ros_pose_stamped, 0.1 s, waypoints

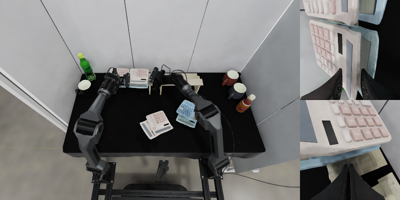R 505 17 131, 45 59 -67, 88 -42 22, 0. L 474 236 175, 55 10 -83, -84 7 -55, 24. Camera -128 41 985, 50 -1 -87, -3 -100 -1
right_pose: {position: {x: 0.5053, y: 0.0165, z: 0.1315}, orientation: {x: -0.750, y: -0.521, z: -0.388, w: 0.126}}
right_gripper: {position: 0.0000}
left_pose: {position: {x: 0.4742, y: 0.2364, z: 0.1753}, orientation: {x: -0.662, y: 0.690, z: -0.160, w: 0.245}}
left_gripper: {position: 0.0240}

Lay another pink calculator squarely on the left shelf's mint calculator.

right_pose: {position: {x: 0.5013, y: 0.0146, z: 0.1175}, orientation: {x: -0.755, y: -0.527, z: -0.370, w: 0.128}}
left_pose: {position: {x: 0.4729, y: 0.2376, z: 0.1738}, orientation: {x: -0.662, y: 0.691, z: -0.155, w: 0.244}}
left_gripper: {position: 0.0218}
